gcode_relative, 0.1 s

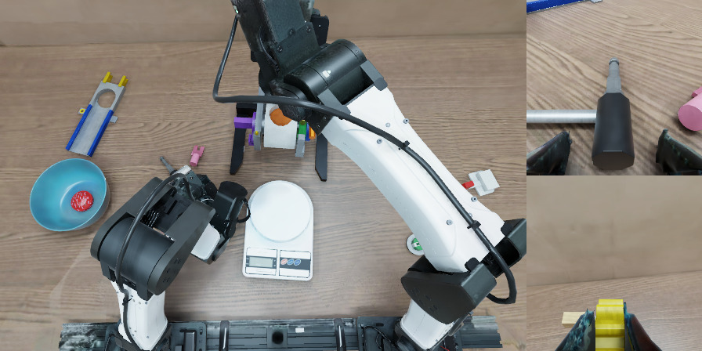R 475 -21 386, 90 -10 -42, -11 -99 -1, 16. L 341 223 16, 72 59 -37, 63 -78 0, 51. Camera 65 26 792, 35 0 -94, -3 -100 -1

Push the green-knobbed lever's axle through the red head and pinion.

T1 G91 G1 X0.0 Y0.0 Z0.0 A0.0 B0.0 C0.0 S0.0
T2 G91 G1 X-0.2 Y0.5 Z-1.5 A0.1 B0.3 C-0.1 S47.8
